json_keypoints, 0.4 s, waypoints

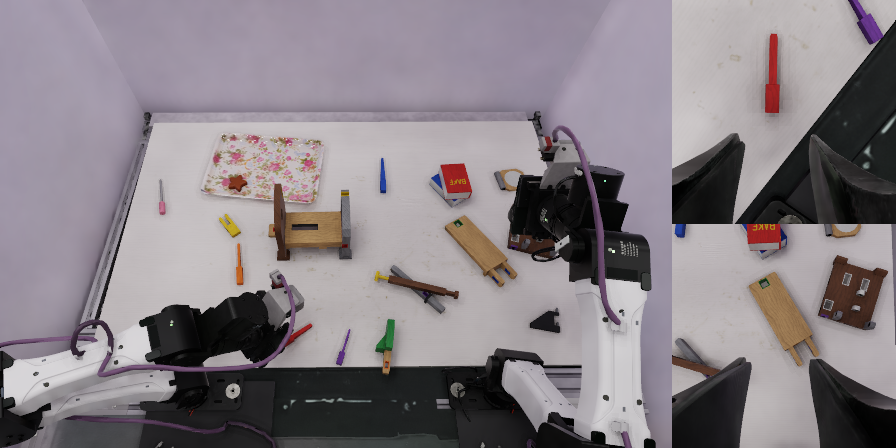R 245 -319 292, 80 0 -60, 1 -100 0, 42. L 86 140 89, 39 -54 -75, -79 -62 4, 50. Camera -189 24 952, 53 -1 -85, 0 -100 0
{"right": {"points": [148.5, -319.1, 363.3, 244.5, -287.7, 291.5, 245.0, -349.5, 291.8]}, "left": {"points": [40.0, 204.6, 178.7, 59.0, 118.4, 90.3, 113.8, 161.4, 87.6]}}

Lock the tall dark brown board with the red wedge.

{"right": {"points": [146.6, -319.0, 363.1, 243.3, -286.9, 292.6, 244.0, -349.1, 292.7]}, "left": {"points": [41.7, 206.5, 156.4, 60.7, 121.8, 66.5, 116.7, 163.1, 66.4]}}
